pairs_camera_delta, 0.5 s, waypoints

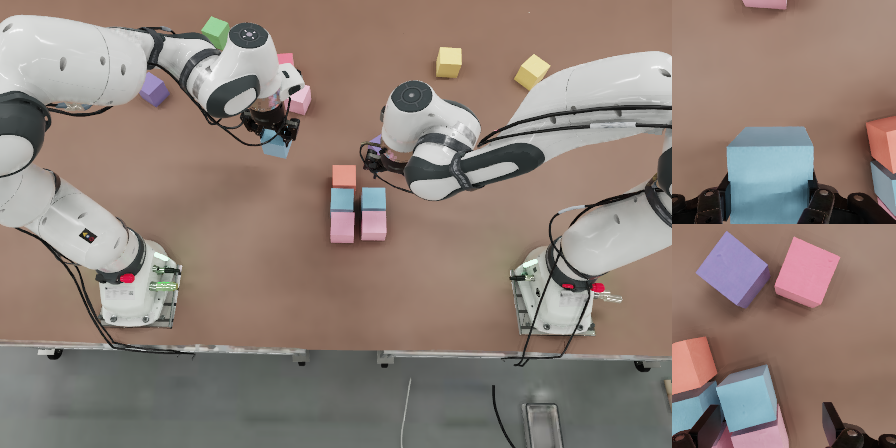R 141 -108 1131, 2 33 95, 97 24 -10, 82. L -152 -209 1152, 1 37 93, 97 22 -10, 54. Camera 1156, -1 -35 -94

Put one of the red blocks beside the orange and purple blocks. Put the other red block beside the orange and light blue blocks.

R: position x=+82 y=-116 z=+56 rotation rx=-1.6 ry=+7.7 rz=+21.8 grip=+1 | L: position x=+88 y=+112 z=-39 rotation rx=+0.9 ry=-5.0 rz=-12.5 grip=-14
